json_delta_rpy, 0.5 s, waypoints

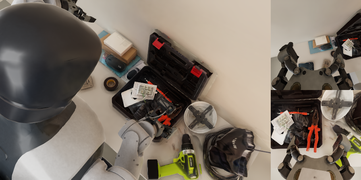R 361 -155 122, 69 -4 -72, -6 -100 0, 121. L 457 361 337, 78 -18 -60, -24 -97 -2, 121. Camera -3 -321 1211, 33 29 -90, 67 -74 0

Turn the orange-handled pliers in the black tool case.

{"right": {"position": {"x": -9.2, "y": 13.8, "z": -32.0}, "rotation": {"roll": -1.8, "pitch": 4.8, "yaw": -5.7}, "grip": 0.63}}
